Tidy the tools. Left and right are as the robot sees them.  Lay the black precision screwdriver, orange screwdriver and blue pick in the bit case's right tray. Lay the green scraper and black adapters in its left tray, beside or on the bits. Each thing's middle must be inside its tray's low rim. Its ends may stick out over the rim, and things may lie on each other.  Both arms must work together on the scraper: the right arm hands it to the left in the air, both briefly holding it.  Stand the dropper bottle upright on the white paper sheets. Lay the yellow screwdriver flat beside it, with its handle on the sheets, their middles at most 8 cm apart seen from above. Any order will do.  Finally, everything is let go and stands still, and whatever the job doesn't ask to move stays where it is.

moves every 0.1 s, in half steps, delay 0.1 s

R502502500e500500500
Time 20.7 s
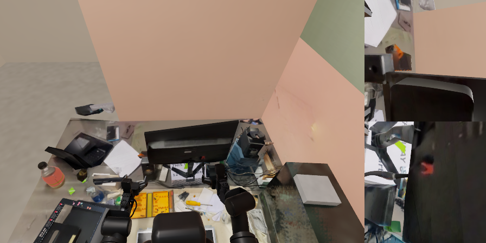C548 R547758384484558580598501518107e572753271 L436755381508525597600501491107e429754244

R508504503e502500498
R513510504e506498499
R523516508498498500500e511498498
R531522507496496499500e512496498
R539524508496496499500e517496497
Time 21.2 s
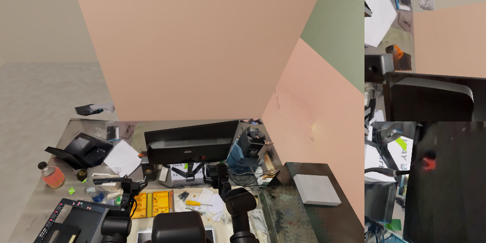C548 R550760385483558579598502520107e573753271 L436755381508525597600501491107e429754244

R545526507496496497500e519496495
R552528506497494495500e519494493
R552530503494492497500e519494493
R557532499493492495500e521494493
R561530496493492495500e523492494
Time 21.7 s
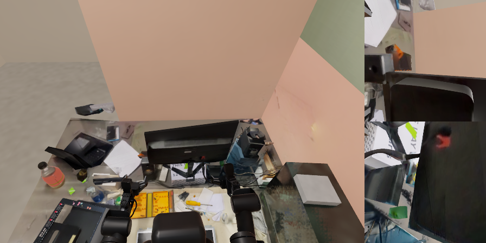C548 R562766386479561576596500526107e578752270 L436755381508525597600501491107e429754244

R560532490491490494500e524492492
R563532484489490492500e524492492
R560530479489488492500e522492491
R559530475487488492500e522492491
R557530471485488491500e521490493
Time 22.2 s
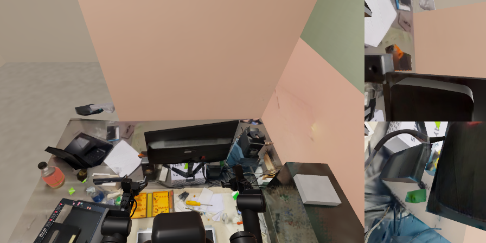C548 R577773383475569568593498537107e583750268 L436755381508525597600501491107e429754244

R554526468485488493500e521490493
R553524464485490493500e519492493
R549522463483492493500e517492495
R542518466485492495500e515492496
R535514471487494496500e513494496
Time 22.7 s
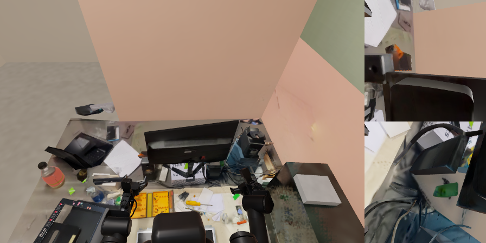C548 R590779373472580553588499548107e588748267 L436755381508525597600501491107e429754244

R531512473488496496500e511494498
R519508481490496496500e509496497
R514506488494498499500e506498499
R505504497e502498498
hold
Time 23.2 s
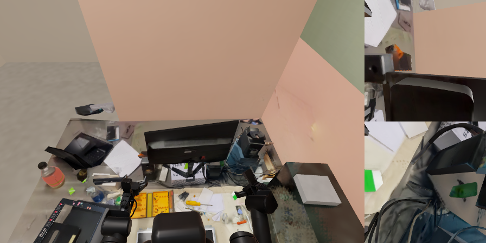C548 R594781369472584547587501550107e590747266 L436755381508525597600501491107e429754244

hold
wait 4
L521508495495510505493
L540516488490518511493
L564522482485528518483e431486515
L576526480482534521486e420484529
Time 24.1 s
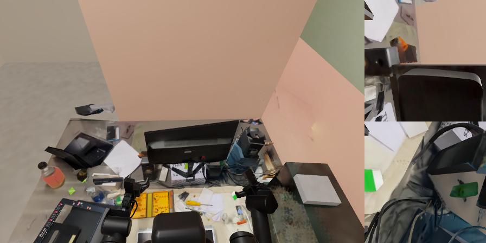C548 R594782369472584547587500550107e590747266 L443759378517533593598506479098e423753246

L582526479482538523479
L589528476480538521485
L589528478480538523478
L591526478480540523485
L589526478482542521480
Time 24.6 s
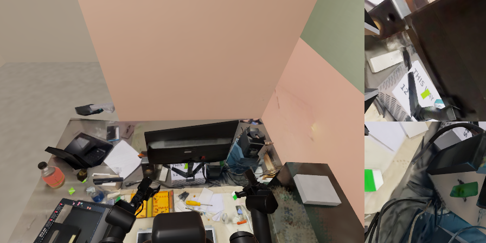C548 R594782369472584547587500550107e590747266 L463767372536553577584517449070e410750257

L588528480484542522487
L586538480487542518488
L586538480491546515493
L582548479494548511500
L582550481496548510500
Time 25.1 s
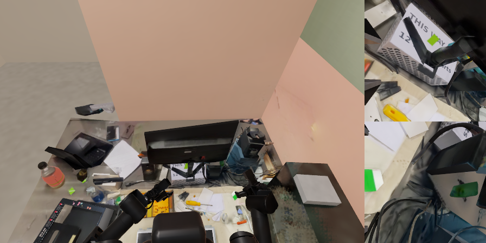C548 R594782369472584547587500550107e590747266 L488777366554568549550520416050e405745280

L580554481496548510500
L580552481497550508500
L580554481497548508500
L580554481497548508500
L572548481497544508500
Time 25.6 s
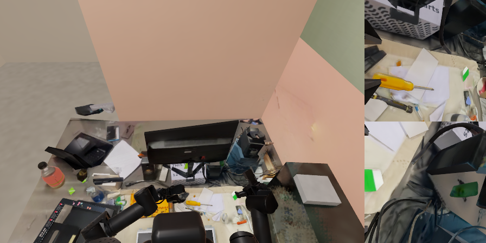C548 R594782369472584547587500550107e590747266 L510791360565573519507518402049e409741295

L559542487499536508500
L540528492499524504500
L525518496500516502500
L510510500500508502500
L504502501
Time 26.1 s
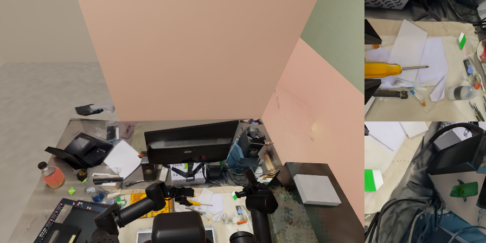C548 R594782369472584547587500550107e590747266 L519798357565576504487517402049e417740304

hold
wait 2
L509512493496502501500
L518524489494502501500
L520532489494502501500
L514538490
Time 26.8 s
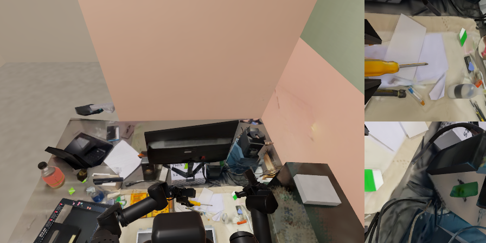C548 R594782369472584547587500550107e590747266 L522801356565576501485514402049e420741304

L507538493
L505538495
L502528498
L501520496
L500510498498500500460
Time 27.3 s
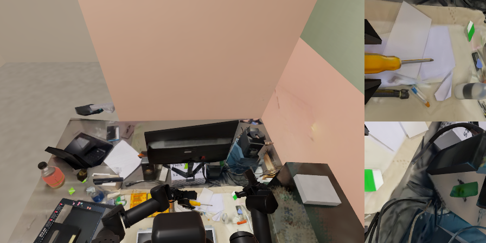C548 R594782369472584547587500550107e590747266 L523809356564576501485514402049e423742304

L502504498498500500460
L502500498500500500463
L500500500500500500476
L500500500500500500476
L500500500500500500476
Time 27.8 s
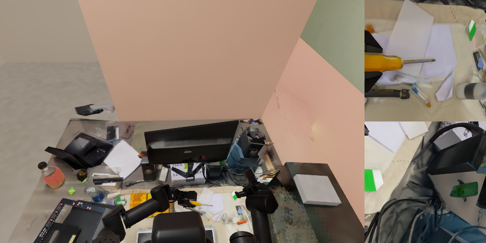C548 R594782369472584547587500550107e590747266 L523809355564577500485513402026e423742304

L500486500
L500470500
L502452502
L501444504
L501456504
L500470502
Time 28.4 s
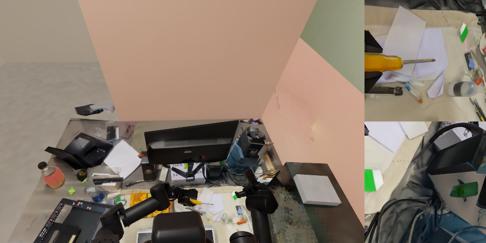C548 R594782369472584547587500550107e590747266 L523800355564577500484513402026e422741305

L498486502
L500494502
hold
hold
L528494505500504500490
L556490507500506500490
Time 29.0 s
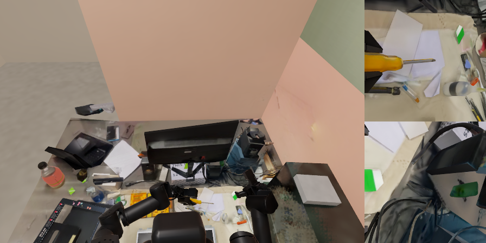C548 R594782369472584547587500550107e590747266 L525798356564577499484512402026e424740306

L580496507500510500490
L584508508500512500490
L570522507502510500490
L550534504500506500490
L524540502
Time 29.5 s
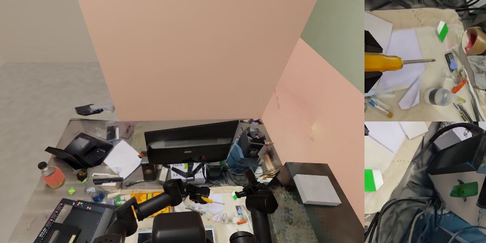C548 R594782369472584547587500550107e590747266 L542800357564576494476513404026e438739311

L508538501e517494507
L500534500e507494507
L498524500
L500514500
L502508500
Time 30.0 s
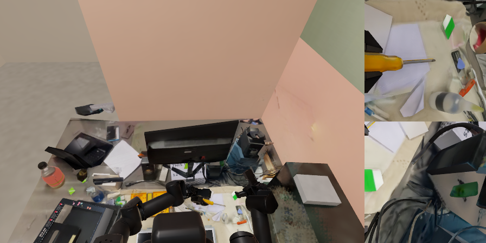C548 R594782369472584547587500550107e590747266 L544808357564576494476513404026e443738312

L502504498502500500518
L502502498502500500518
L500502498500500500515
L500502498500500500505
hold
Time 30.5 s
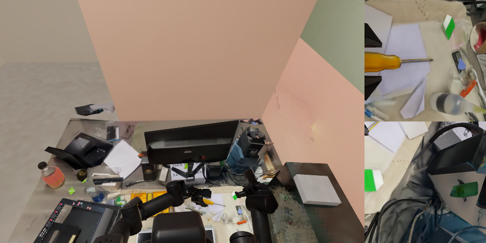C548 R594782369472584547587500550107e590747266 L544808358564576494476513404041e443738312

hold
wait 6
R496528501496498497478 L498482500
R491556503493494495478 L498464502
R486574502493494495469 L485452508498490500500
R485578504493494495482 L474450512496480501500
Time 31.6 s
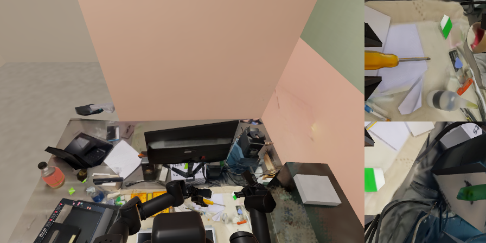C548 R594789370474586544585499552084e589747267 L543804357564577495477513404042e441739312

R486560502492496499490 L457464515494468501510
R489540502496498499500 L447476516492460501510
R493518503 L432488517490454500513
R494508499 L432492517492452501509e463520466
L430498517491450503508e473520465
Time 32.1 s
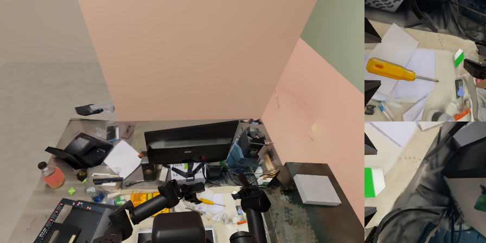C548 R592800370475588541584499554071e587748268 L530798361561578512511506401055e431742306

L431500515491452505505
L431504513489452506500
L431506513489452506500
L441504513491456505500
L448506510493462503500
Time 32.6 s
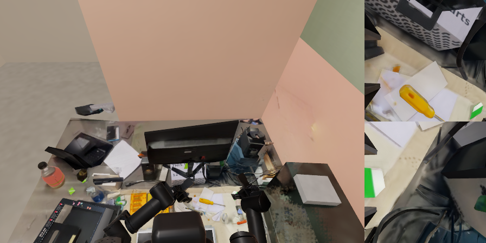C548 R592800370475588541584499554071e587748268 L510799366545584531555501417061e430748296

L465504506496474501500
L477504504496482501500
L489502502498492502500e500500502
Le493496507
L495498505
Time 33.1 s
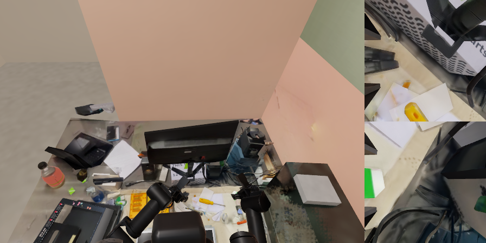C548 R592800370475588541584499554071e587748268 L504800367539585535566500425061e433751292

hold
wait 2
L505516505
L511534508498502502500
L513544508
L513546510
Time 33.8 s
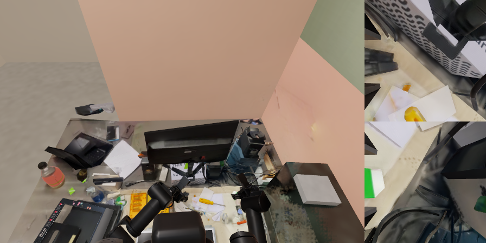C548 R592800370475588541584499554071e587748268 L506806369538586534566500425061e433750293

L510540504
L504532501e493492515
L502520500e489492516
L493512505
L498510500
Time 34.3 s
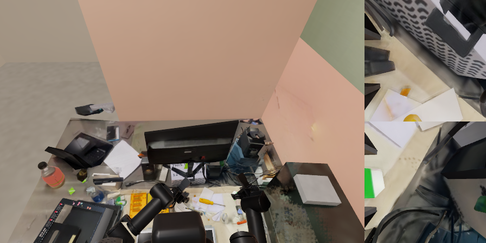C548 R592800370475588541584499554071e587748268 L508812370539586534566500424061e433749295

L496512497
L495512495
L495510495
L495510493e497496506
L493510493
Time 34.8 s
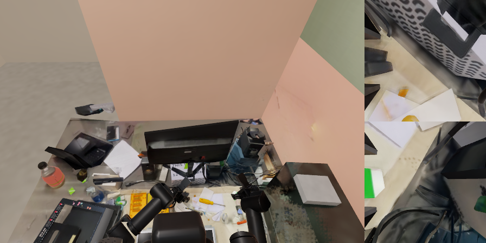C548 R592800370475588541584499554071e587748268 L508812370539585535566500425063e433749295

L493510495
L493510495
L493510495
L493510495
L493502495497500504488
L493494495497500504488
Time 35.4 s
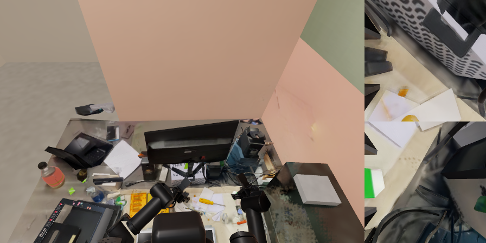C548 R592800370475588541584499554071e587748268 L508812370539586534565500424060e433749296

L494494497498500502460
L496498499500500500460
L496500501500500500460
L498500502500500500460
L500500500500500500460
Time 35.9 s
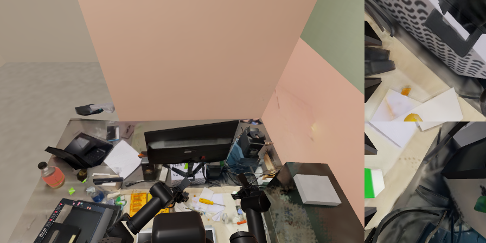C548 R592800370475588541584499554071e587748268 L507811369538586533565500424046e432749296

L500486500
L500470500
L499454504
L501446506e491488521
L501456506e490486523
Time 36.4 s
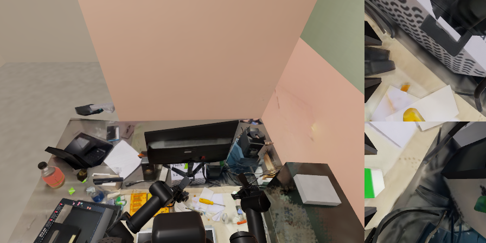C548 R592800370475588541584499554071e587748268 L507804368538586532565499424046e432748297

L496470510
L500486502
L499494504
hold
hold
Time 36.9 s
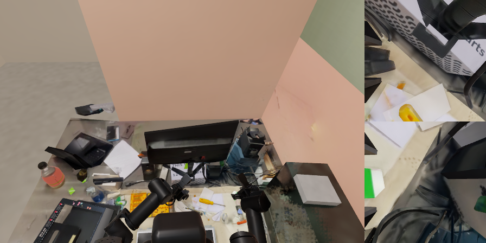C548 R592800370475588541584499554071e587748268 L507800369538586533565500424046e430747298

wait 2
L472494499500496498490
L441490498501492496490
L406490495503486496490
L390486492505484495490
L378486492505482495490e408492442
L374486491503482494490e408482442
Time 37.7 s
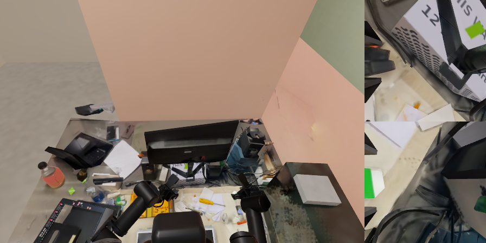C548 R592800370475588541584499554071e587748268 L484797368538583540573499432046e415747289

L367486492502480498490
L370488491500480500490
L370492489497478504490
L370492489495476505490
L376496488493478505490
